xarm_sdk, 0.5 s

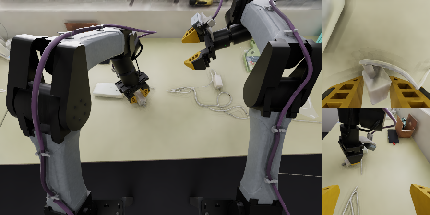R 474 -81 146, -1 91 -41, 100 1 0, 92. L 372 85 17, -18 -20 -96, 58 -81 7, 30. Camera 56 4 552, 45 0 -89, 0 -100 0
right.set_servo_cartesian([473.9, -80.7, 145.8, -179.8, -65.6, 90.4])
right.set_gripper_position(842)
left.set_servo_cartesian([371.6, 85.0, 17.1, 176.1, 15.2, 34.8])
left.set_gripper_position(274)

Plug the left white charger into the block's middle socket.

right.set_servo_cartesian([464.3, -54.1, 137.0, -180.2, -65.4, 91.3])
right.set_gripper_position(846)
left.set_servo_cartesian([392.4, 82.6, 62.8, 162.4, 6.2, 22.4])
left.set_gripper_position(0)
